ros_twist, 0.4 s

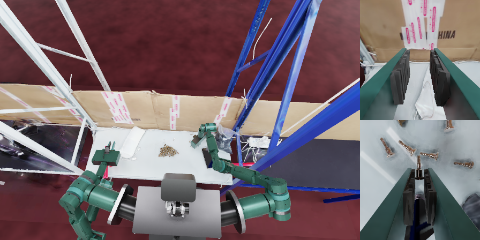R 467 -133 45, 0 0 -100, 76 -66 1, 10. L 363 467 244, 93 0 -37, 0 -100 -2, 21. Camera -93 -2 1517, 46 1 -89, 5 -100 1

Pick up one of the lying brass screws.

right_twist: {linear: {x: 0.002, y: 0.002, z: 0.002}, angular: {x: 0.00, y: 0.00, z: 0.00}}
right_gripper: {position: 0.006}
left_twist: {linear: {x: 0.000, y: 0.000, z: 0.000}, angular: {x: 0.00, y: 0.00, z: 0.00}}
left_gripper: {position: 0.020}
